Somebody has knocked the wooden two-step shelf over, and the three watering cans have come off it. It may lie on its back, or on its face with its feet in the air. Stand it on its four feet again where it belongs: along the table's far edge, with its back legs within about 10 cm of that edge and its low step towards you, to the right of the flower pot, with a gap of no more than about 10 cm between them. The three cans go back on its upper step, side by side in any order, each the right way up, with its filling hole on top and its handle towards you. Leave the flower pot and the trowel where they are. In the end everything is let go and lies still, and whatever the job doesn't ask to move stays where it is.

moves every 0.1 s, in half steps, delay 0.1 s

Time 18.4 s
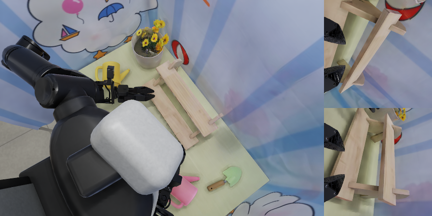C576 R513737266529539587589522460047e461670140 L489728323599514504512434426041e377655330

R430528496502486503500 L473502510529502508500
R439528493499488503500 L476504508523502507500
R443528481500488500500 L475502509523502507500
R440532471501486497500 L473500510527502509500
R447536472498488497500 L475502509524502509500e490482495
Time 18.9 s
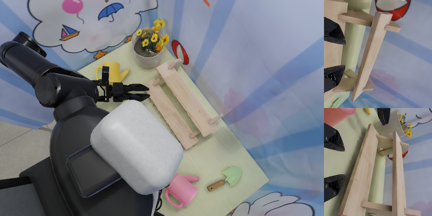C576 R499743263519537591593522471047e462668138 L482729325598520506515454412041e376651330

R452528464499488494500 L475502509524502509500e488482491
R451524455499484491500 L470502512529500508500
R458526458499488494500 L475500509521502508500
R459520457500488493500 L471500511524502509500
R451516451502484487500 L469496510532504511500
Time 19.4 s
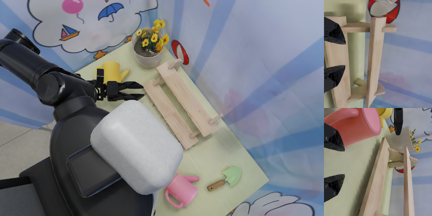C576 R489747255512535593597516481047e464666135 L476729326596525509515476404041e374646330

R462516462497486492500 L476500510521500508500
R467512466499488491500 L475500509521502508500
R462502465504484488500 L470496509530504510500
R468512468500488493500 L477498509521502508500
R469504488503490493500 L481496507518500506500e484482482
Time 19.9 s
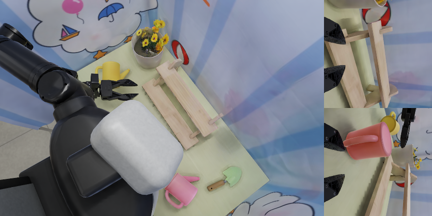C576 R479749246504533594600507494047e467664133 L469729328594530513514500401041e372640329

R465494500506492494500 L478494506519500507500e481480477
R468496501507492496500 L477496509519500507500
R476494503505494497500 L484494508515502505500
R482498502502494496500 L485496507514502503500
R483496503502496496500 L486496504512500504500
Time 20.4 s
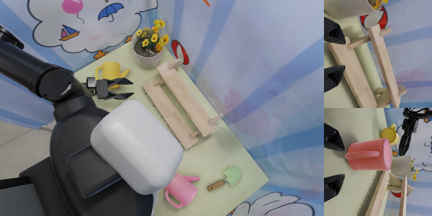C576 R472747246498528596600503501047e467665133 L464728329593533516512515402041e369636326

R487498501503496498500 L487496506510500505500
R488496503 L490494504509500504500
R487498501503496498500 L490496504511500503500
R485496502 L489496502511502503500
R489500502501498497500 L490496504508502502500
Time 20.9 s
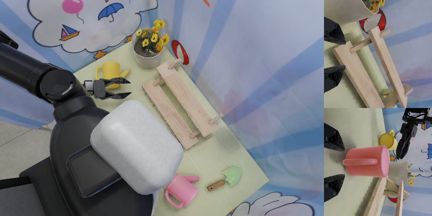C576 R468747246496526596600501504047e467666134 L461728330592535519510525404041e367633324

R494498501 L496496505
R498498501
hold
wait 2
R499504514
R501508528
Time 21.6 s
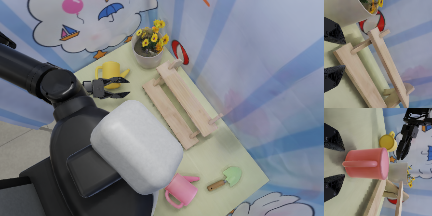C576 R468747248496526596600500504047e466667135 L460728331592535519510527404041e367633323

R502510537
R500510535500502500500
R499508522
R499506517
R501508516
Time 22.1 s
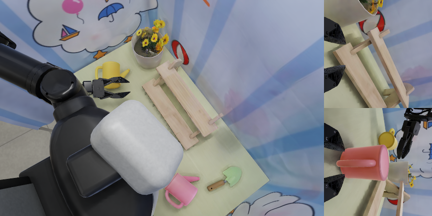C576 R468749254497526596600500503047e465670138 L460727331592535519510527404041e367632323

R500504519
R498506515
R497504511
R498504508
R497506511
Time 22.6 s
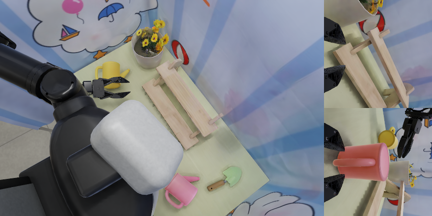C576 R468750257497526596600500503047e464672140 L460727331592535519510527404041e367632323

R498506515
R499504510500500500460
R498502504500500500460
R497502499500500500464
R500500500500500500483
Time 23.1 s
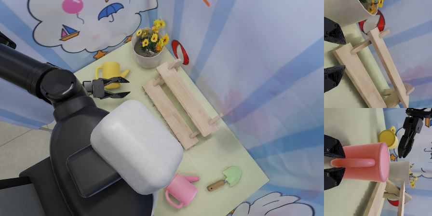C576 R468750259497526597600500503015e463673141 L460727331592535519510527404041e367632323

R500500500500500500486
R500500500500500500486
R500500500500500500486
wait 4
R486496492
R474490485
R454484475
R442478467
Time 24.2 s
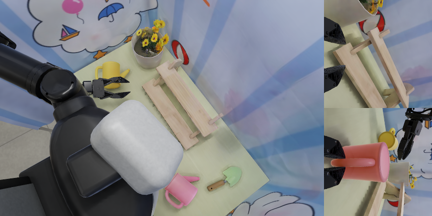C576 R462748256498526597600499503015e462670140 L460727331592535519510527404041e367632323

R450482472
R479482485504500514490
R503478493510504527490
R519478512509506534490
R529478532510506536490
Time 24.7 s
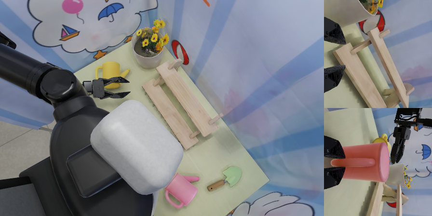C576 R460743255496520598598520499014e462669138 L460727331592535519510527404041e367632323

R533468546513506537490
R531470547513504537490
R528468549515504535490
R528470549514504534490
R525468548513504537490
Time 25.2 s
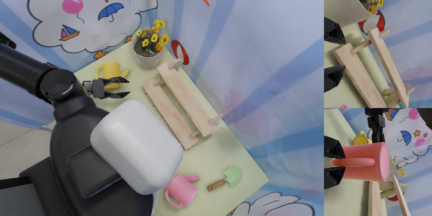C576 R467737265496510599587549499015e465673141 L460727331592535519510527404041e367632323

R524466546513504537490
R523468545515504535490
R525468544515502535490
R524468542514502534490
R524466539514502534490
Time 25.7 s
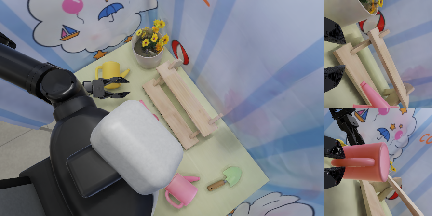C576 R473730275498498600566575503015e466678145 L460727331592535519510527404041e367632323

R520466537515502535490
R522466536517502534490
R521466534518502536490
R523468530515502535490
R521468527515500535490
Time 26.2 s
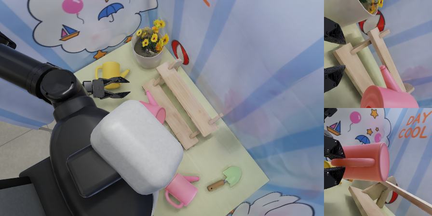C576 R478723284503485599534593513015e467683150 L460727331592535519510527404041e367632323

R521466527517500534490
R523466526517502534490
R524468523517502534490
R523470519517502534490
R525472518517502534490
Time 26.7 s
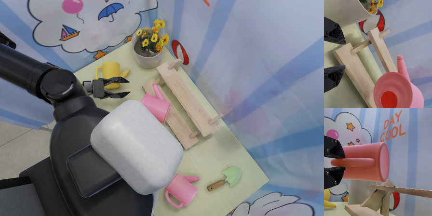C576 R483716289510474596506597526014e467685154 L460727331592535519510527404041e367632323

R522474517517502534490
R524474516517502534490
R524474516517502534490e512514516
R526474515517502534490e515514517
R518474515517500534490
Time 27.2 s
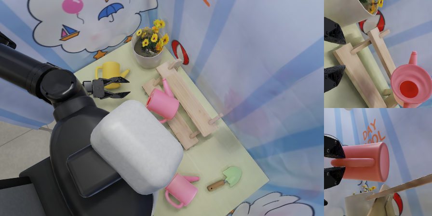C576 R489709293523465591473587540014e467688160 L460727331592535519510527404041e367632323

R520476513517502534490
R523476514519504535490
R525476513519502535490e508514521
R526478515517502534490e513514518
R521478515517502532490
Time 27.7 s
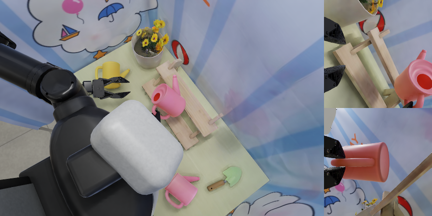C576 R495703296536461585450569553014e467691164 L460727331592535519510527404041e367632323

R521482515518502533490
R526482515518502536490
R530486514517504534490e513512520
R528488515517504534490e518514522
R525492518518502533490
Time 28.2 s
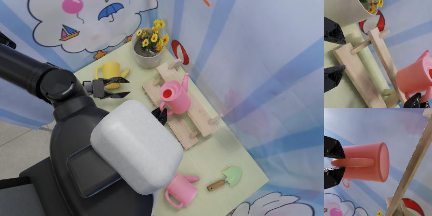C576 R503699300552463577433538564014e468693171 L460727331592535519510527404041e367632323

R526494519517502534490
R529502517514504534490
R524506516512504528490e521512522
R517508513509502523490e533514515
R512502512507500515490
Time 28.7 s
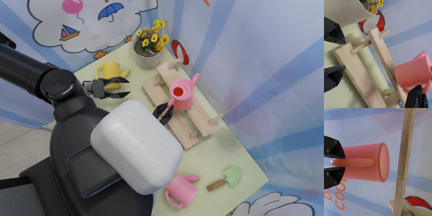C576 R509700304563470572428513569014e470695176 L460727331592535519510527404041e367632323

R510504508506502513490
R512506509506502513490
R512506509506502513490e530510510
R511508507503502512490e539512509
R505502509503500508490
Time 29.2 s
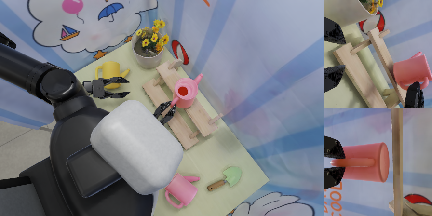C576 R512703305568476569429502570014e473697178 L460727331592535519510527404041e367632323

R503498505
hold
hold
hold
R500504500
R498510501501502497490
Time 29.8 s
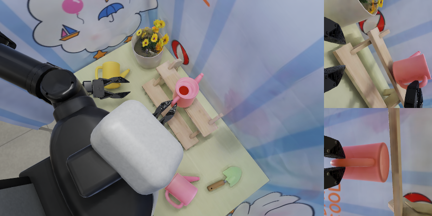C576 R512703306568476569429500570014e476698179 L460727331592535519510527404041e367632323

R497514502
R497514502e532508511
R496512500501502497490e538510512
R495512503
R495514503
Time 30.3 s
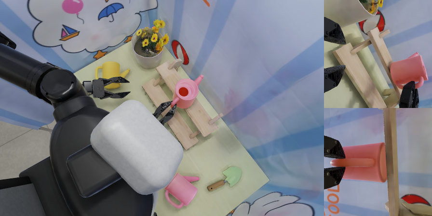C576 R512706306569474568430501572014e480699182 L460727331592535519510527404041e367632323

R498514501
R498512501e524504509
R498510501e522504505
R498508501
R500508500497500499532
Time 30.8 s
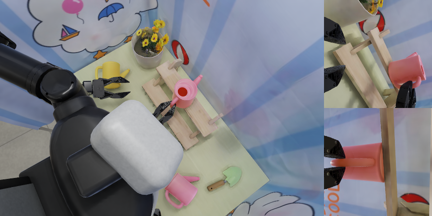C576 R511707306569473567430501572014e483700184 L460727331592535519510527404041e367632323

R500508500497500499532
R499506498497500499527
R501504497499500498511
hold
hold
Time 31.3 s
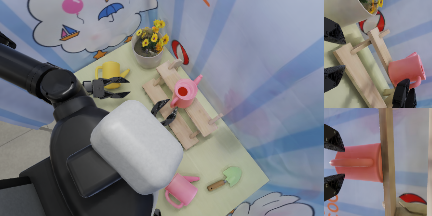C576 R511708306569473568430502572045e483700183 L460727331592535519510527404041e367633323

hold
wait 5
R489496490 L491508505507500503500
R480492479 L481518512513502506500
R464486464 L470526523521504508500
R454482453498502501500 L461530531530506510500
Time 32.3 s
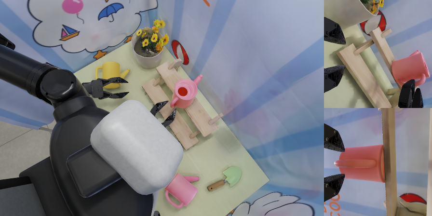C576 R508707302569473568430503572045e482699180 L457730332591536520507535407041e366633321

R466488464 L471524525521504508500
R486490459493508493500e502492468 L472512520522506505500
R500488446488514484500e505490459 L467504516531510504500
R505490447487514482500 L450488510535508504500
R515494456487516482500 L442468501534508502500
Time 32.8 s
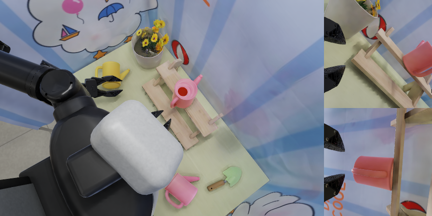C576 R504704290571471564437515577045e481697171 L448732335591535523498558419041e364632316

R515498474491510489500 L458478500520504502500
R516500481492508491500 L470468516519502500500e489480467
R521500477489512486500 L474448526527502498500e487474461
R520500478491510489500 L474454526522500498500
R519500481492510491500 L465474531523500502500
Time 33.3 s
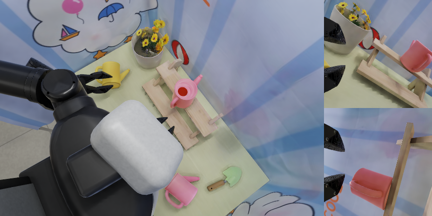C576 R509704284574468560447529580045e480695167 L439723338592530527496574432041e361627307

R522500479488512488500 L450484540528502507500
R520500483490510492500 L453492538521500508500
R518502484490508492500 L452500537521500511500
R522504482489508490500 L443506537523500514500
R520504483490508492500 L445508536520498513500
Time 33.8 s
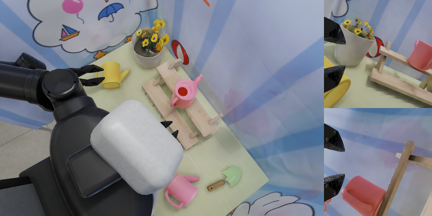C576 R514705280575467557457541580045e480694164 L427721347590530532489585449041e360624304

R518502484491508494500 L447504535522500512500
R519504481491510494500 L441502538526500515500
R518504484491508494500 L449500536522500512500
R520504483491506494500 L448506530523502514500
R523506481489508493500 L441516527528504518500
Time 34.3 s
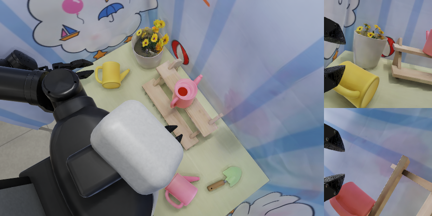C576 R518705275577466554466550580045e480693162 L414722355586534537478592467041e360624301

R522508482490508495500 L449532513528508518500
R515504486493504497500 L466538498521510515500
R513502490493504497500 L475538490516508511500
R510502494494502499500 L486532490512506509500
R505502497 L497530492509506506500
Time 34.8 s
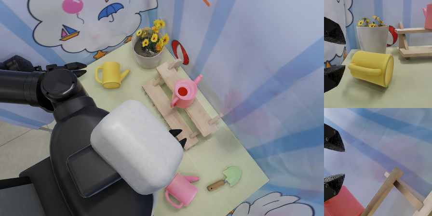C576 R522707272578467553471557577045e480693160 L405731354585538537464592488041e359629299

R504502495497502499500 L503524493506506506500
R503502498 L504520495505506504500
R503500498 L504516495504506502500
L502516496504504502500
L501514497504504502500
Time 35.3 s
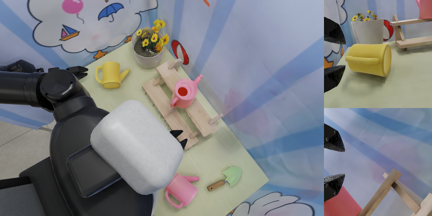C576 R523707272578467553472558577045e480692159 L405735353585540535460592493041e360632298

R503500498 L502514496504504502500
R503500498 L502514496504504502500
L503510498
L500504500
hold
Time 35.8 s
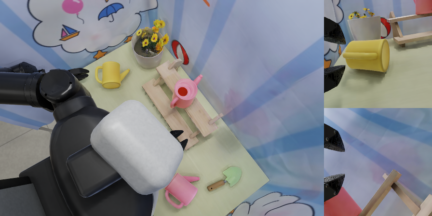C576 R523707271578467553472558577045e480692159 L405737353585540534459591496041e360634299

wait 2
L513510506501502497500
L526518512501502494500
L534522517503500493500
L530520514501500494500
L520514509
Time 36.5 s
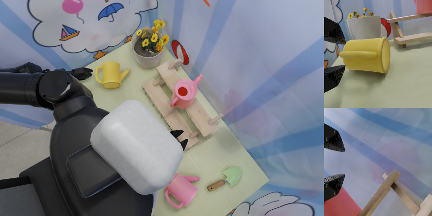C576 R523707271578467553472558577045e480692159 L410741355587536534462593497041e361638300

L517510508
L518508506
L518506506
L518506506
L513504506
